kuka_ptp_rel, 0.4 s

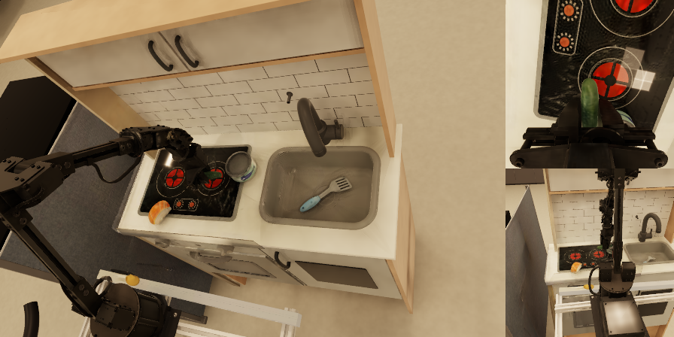R joints -5 23 23 4 43 67, 310 -18 138, -1 2 -100, 97 25 -1, 17. Camera 24 -500 767, 39 46 -80, 25 -88 -40

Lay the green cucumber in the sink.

PTP_REL {A1 -15.90, A2 7.71, A3 -13.79, A4 -0.32, A5 5.85, A6 -30.89}
GRIP(1.7)
